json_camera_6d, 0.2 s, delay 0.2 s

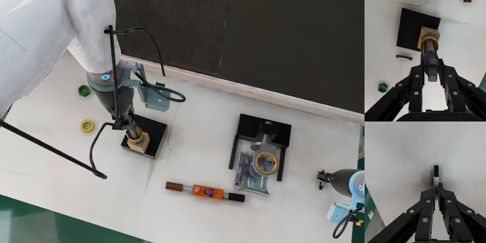R 441 178 909, 7 13 99, -96 -26 10, 6. L -132 0 734, 0 35 94, -7 93 -35, 20. Camera 931, 0 -35 -94
{"right": {"position": [0.441, 0.178, 0.909], "rotation": [-0.274, 0.956, -0.103, -0.959, -0.264, 0.103], "gripper": 0.006}, "left": {"position": [-0.132, 0.000, 0.734], "rotation": [0.997, 0.066, -0.026, -0.071, 0.933, -0.354], "gripper": 0.020}}

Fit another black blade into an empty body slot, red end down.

{"right": {"position": [0.441, 0.178, 0.909], "rotation": [-0.274, 0.956, -0.103, -0.959, -0.264, 0.103], "gripper": 0.000}, "left": {"position": [-0.134, 0.000, 0.733], "rotation": [0.632, 0.724, -0.276, -0.775, 0.591, -0.224], "gripper": 0.000}}
